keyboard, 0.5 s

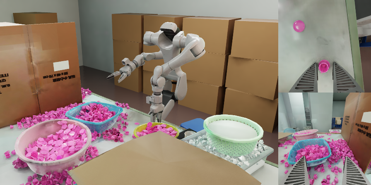R -206 607 1963, -64 32 -69, -73 1 68, 119. L 122 851 1652, 0 100 2, 77 -1 64, 49. Camera 867, 0 34 94, 100 0 0

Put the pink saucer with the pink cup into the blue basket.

L> a4 r4 s1 x24
